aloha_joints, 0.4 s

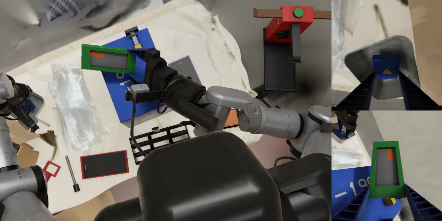R joints -25 -38 46 -129 0 48 -99, 421 20 222, 71 60 -35, 63 -34 69, 70. L joints -44 37 -8 -48 36 76 -109, 470 397 7, 9 3 -100, -39 92 -1, 49. Camera 125 9 1110, 16 -5 -99, -30 -95 0
[-0.773, 0.638, -0.133, -0.829, 0.635, 1.326, -1.903, 0.48, -0.443, -0.657, 0.798, -2.245, 0.004, 0.836, -1.736, 0.68]

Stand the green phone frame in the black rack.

[-0.773, 0.638, -0.133, -0.829, 0.635, 1.326, -1.905, 0.61, -0.307, -0.822, 0.869, -2.344, 0.103, 0.629, -1.818, 0.28]
